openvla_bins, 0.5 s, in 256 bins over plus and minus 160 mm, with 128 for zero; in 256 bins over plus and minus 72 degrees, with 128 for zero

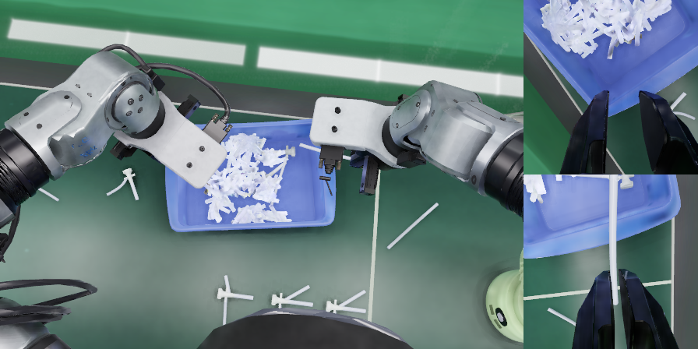R 115 -19 618, -27 18 95, 22 -95 24, 4. L -100 -31 618, 19 27 94, -61 78 -10, 21. Camera 686, 0 -25 -97

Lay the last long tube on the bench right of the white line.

218 128 137 126 133 126 0 206 124 135 133 123 74 66
